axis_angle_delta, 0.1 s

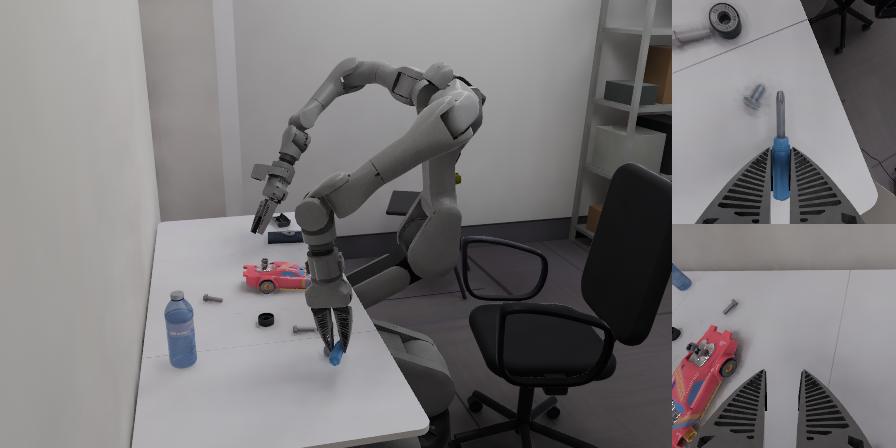R 547 -152 109, 41 42 -81, 43 -87 -24, 45. L 354 549 76, -14 2 -99, -94 30 14, 22. Camera 485 1786 829, -10 -93 -34, -99 10 0

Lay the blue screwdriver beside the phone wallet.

right position: -1.3 6.2 3.1; rotation: 0.73 -0.10 -0.68 10.4; gripper: 4.5
left position: 0.0 0.0 0.0; rotation: 0.04 -0.64 -0.77 0.1; gripper: 1.1
